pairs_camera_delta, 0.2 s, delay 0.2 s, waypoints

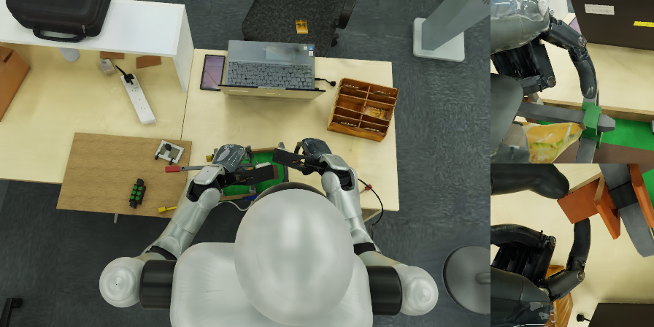R 170 -12 1260, -35 33 87, -7 -94 33, 21, tips 28 113 123, 18 141 135, 2 107 74, -19 110 78, -39 109 74. L 20 0 1207, 46 28 84, 0 95 -32, 27, tips 55 -112 114, 58 -146 129, 28 -105 67, 7 -114 72, -12 -119 68. Camera 1323, 0 -33 -94

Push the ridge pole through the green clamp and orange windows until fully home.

R: position x=-1 y=+1 z=-1 rotation rx=-0.1 ry=+0.8 rz=+0.2 grip=-21 index index_x=+0 index_y=+0 index_z=+0 | L: position x=+4 y=+1 z=+10 rotation rx=+0.2 ry=-0.2 rz=+0.1 grip=+5 thumb thumb_x=+0 thumb_y=-2 thumb_z=-1 index index_x=+0 index_y=+0 index_z=+0
